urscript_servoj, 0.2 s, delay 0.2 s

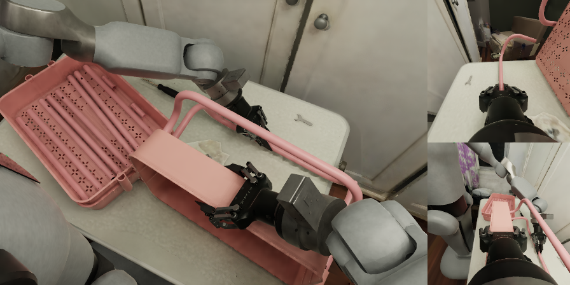R joints -106 -21 31 122 52 16 -33, 273 -141 264, 2 80 -60, 100 1 5, 75. L joints 13 -79 58 -46 -39 6 41, 528 -163 34, 2 -75 -66, -100 -5 3, 16. Camera 103 -266 833, 38 26 -89, 57 -82 0
servoj([-1.8484, -0.3693, 0.5433, 2.1244, 0.9056, 0.2740, -0.5835]) # right
rq_move(67) # right
servoj([0.2224, -1.3732, 1.0095, -0.7991, -0.6885, 0.1102, 0.7146]) # left
rq_move(214) # left

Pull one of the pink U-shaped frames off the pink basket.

rq_move(168) # right
servoj([0.1969, -1.4298, 0.9509, -0.6588, -0.5656, 0.0210, 0.6266]) # left
rq_move(255) # left
